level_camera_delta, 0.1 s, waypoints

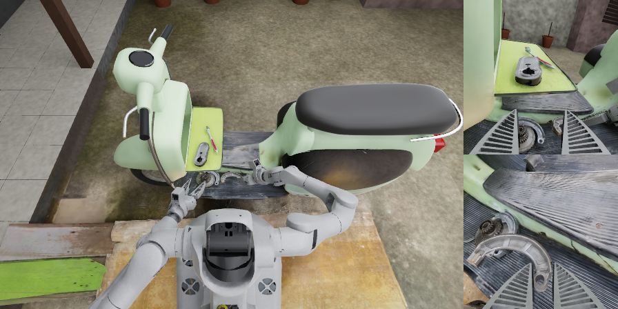R 63 1338 686, -50 79 37, 82 28 50, 28. L -168 1140 556, 32 38 87, 95 -18 -27, 65. Camera 1423, 0 84 54, 100 -1 0

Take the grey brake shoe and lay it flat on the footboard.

R490485495485511506472 L505510505498502496494
